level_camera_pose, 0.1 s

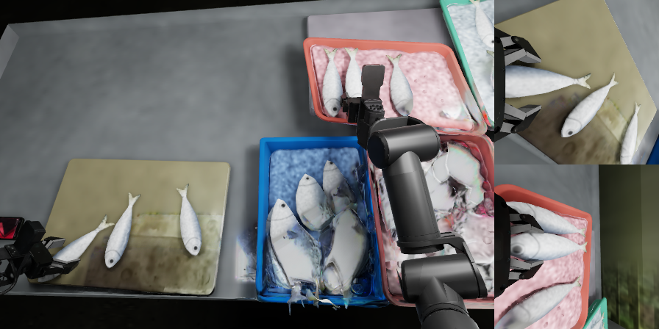R 216 795 574, 4 57 82, 100 1 -6, 51. L -617 913 188, 35 87 35, 71 -1 -70, 77. Camera 959, -10 90 43, 99 11 0
R554699393504557582600501494051 L346728297535587535571499430077

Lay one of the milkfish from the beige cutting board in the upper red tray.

R554703394505558582600500494045 L347731300535587536572500430079
